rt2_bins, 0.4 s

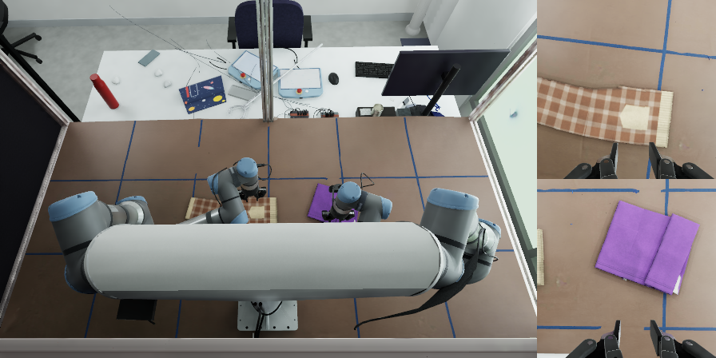R 298 -301 182, 1 0 -100, -2 -100 0, 43. L 407 70 183, 0 0 -100, 10 -99 0, 44. Camera -163 -26 1544, 44 1 -90, -1 -100 -2

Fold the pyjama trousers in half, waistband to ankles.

0 128 128 128 128 128 128 127 120 74 79 128 128 116 126
